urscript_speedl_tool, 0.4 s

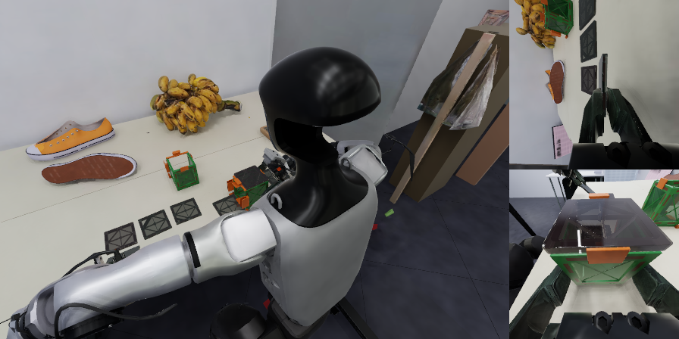R 9 535 533, -78 41 -47, -51 1 86, 73. L -309 530 278, -4 54 84, 30 81 -51, 6. Camera 572, 0 66 75, 100 0 0

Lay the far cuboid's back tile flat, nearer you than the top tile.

speedl(in_tool([0.000, 0.000, 0.000, 0.00, 0.00, 0.00]), a=5) # right
rq_move(68) # right
speedl(in_tool([0.010, 0.041, -0.025, 0.01, 0.00, 0.01]), a=5) # left
rq_move(161) # left
